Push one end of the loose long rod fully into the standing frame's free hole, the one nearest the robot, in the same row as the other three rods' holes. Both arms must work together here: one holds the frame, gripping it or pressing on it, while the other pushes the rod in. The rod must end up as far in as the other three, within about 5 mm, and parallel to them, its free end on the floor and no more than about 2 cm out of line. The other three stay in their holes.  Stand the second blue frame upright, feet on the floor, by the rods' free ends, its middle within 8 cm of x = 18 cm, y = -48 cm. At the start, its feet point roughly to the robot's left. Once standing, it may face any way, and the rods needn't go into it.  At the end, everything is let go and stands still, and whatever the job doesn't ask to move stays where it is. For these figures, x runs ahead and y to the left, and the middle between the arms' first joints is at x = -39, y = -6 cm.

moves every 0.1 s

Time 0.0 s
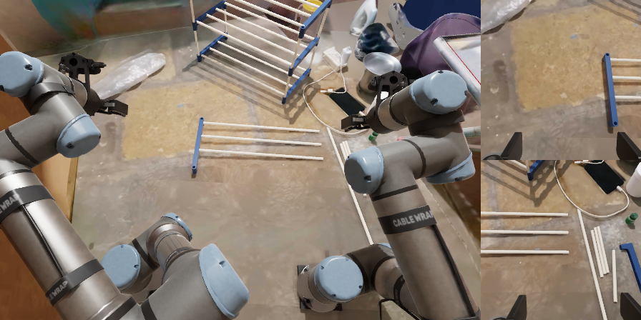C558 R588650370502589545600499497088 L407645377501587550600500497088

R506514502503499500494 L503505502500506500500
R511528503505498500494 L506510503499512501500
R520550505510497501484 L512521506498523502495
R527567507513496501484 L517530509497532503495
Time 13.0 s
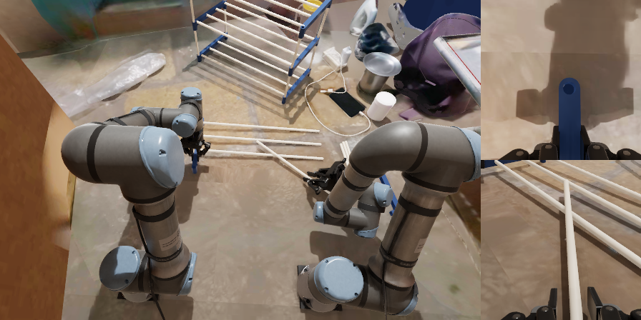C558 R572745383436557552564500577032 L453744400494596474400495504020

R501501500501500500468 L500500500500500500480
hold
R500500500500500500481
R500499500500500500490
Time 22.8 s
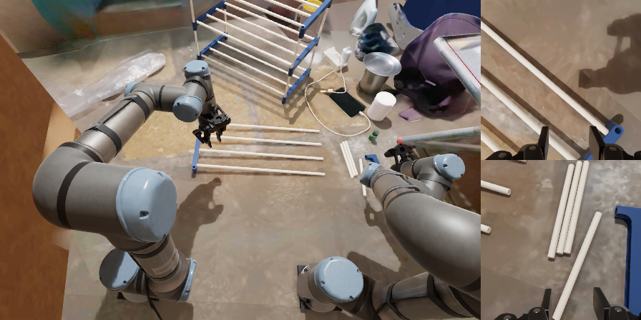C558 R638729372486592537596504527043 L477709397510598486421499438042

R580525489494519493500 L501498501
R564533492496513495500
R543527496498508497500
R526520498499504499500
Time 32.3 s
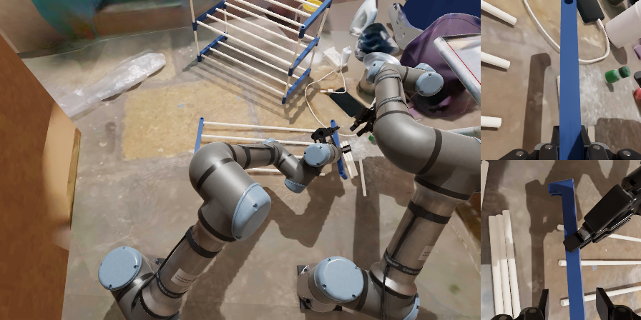C558 R621714417442575468420441509048 L606731403552570549581442497021

R573464458488513452500 L495505499500501543490
R569468456488513452500 L495505499500501545490
R565471457489513454500 L494506498500501545490
R553476464491511462500 L494514498500501540490
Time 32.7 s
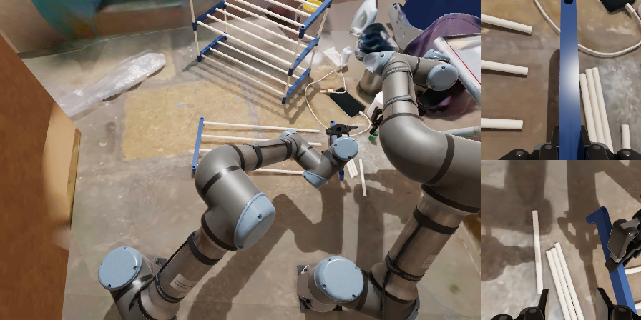C558 R637706406470588463405477523048 L605732403524584549596474497021

R543480471493509469500 L495518498500501535490
R529487481495506479500 L496527498500501525490
R518492488497504487500 L498534499500500516490
R510496494498502493500 L499528499500500509490
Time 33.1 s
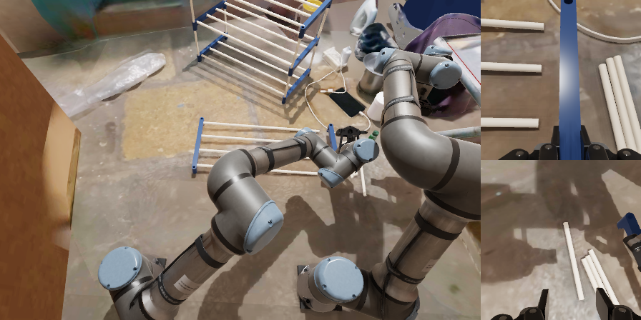C558 R646702401486591460404498529048 L604738403504587549600497496021

R505498497499501497500 L500521499500500505490
R502500499 L500512499
R501500499 L501506500
L501503500
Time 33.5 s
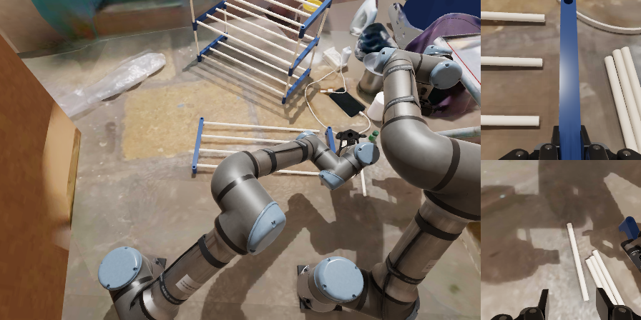C558 R646701400487591460404500530048 L604742403502587549600500496021

hold
hold
L501501500
L500501500
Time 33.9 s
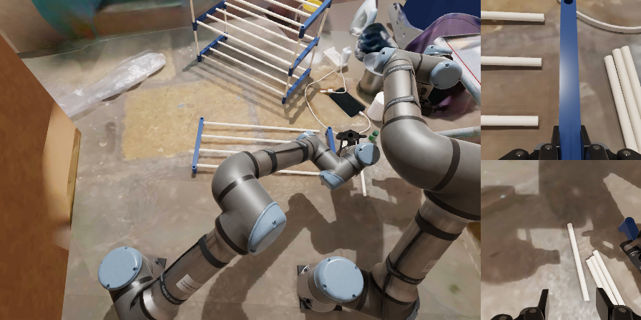C558 R646701400487591460404500530048 L604742403501587549600500496021

L500502500
L500503500
L500503500
L500504500
L500504500
L500504500
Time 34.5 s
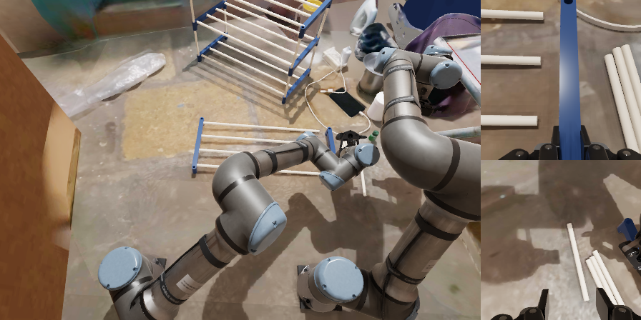C558 R646701400487591460404500530048 L604743403502587549600500496021

L499505500
L499505500
L499505500
L499505499
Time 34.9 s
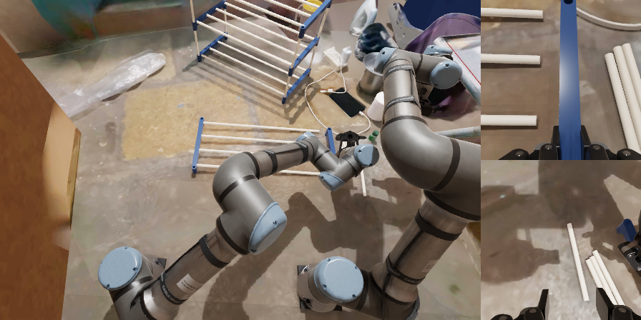C558 R646701400487591460404500530048 L604744403502587549600500496021

L499505499
L499505499
L499505499
L499506500
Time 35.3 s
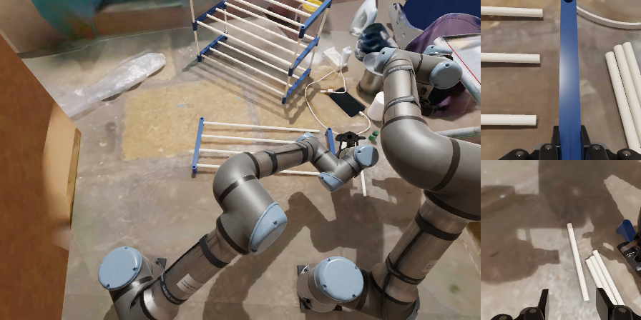C558 R646701400487591460404500530048 L604745403502587550600500496021

L500500500
hold
L499499500
L499498499
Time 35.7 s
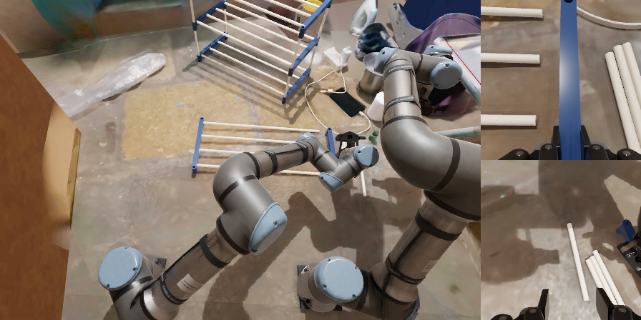C558 R646701400487591460404500530048 L604745403502587550600500496021

hold
L499499499500500500524
L499500499500500500524
L499500499500500500524
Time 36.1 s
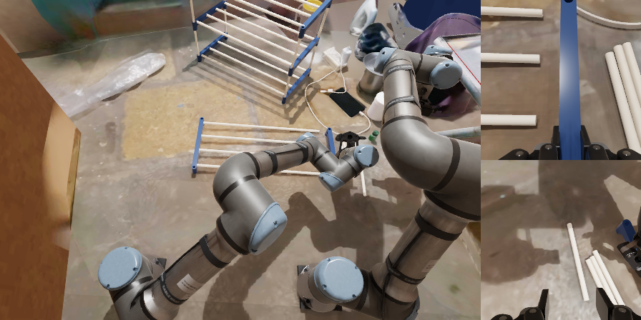C558 R646701400487591460404500530048 L604745403502587549600500496022

L499500499500500500524
L500487498500500500520
L500473497
L498455494
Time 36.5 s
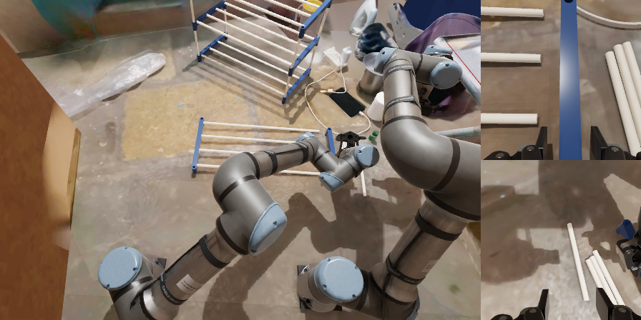C558 R646701400487591460404500530048 L604744402501587549600501496045

L496440491
L489430486
L481424481
L474424476
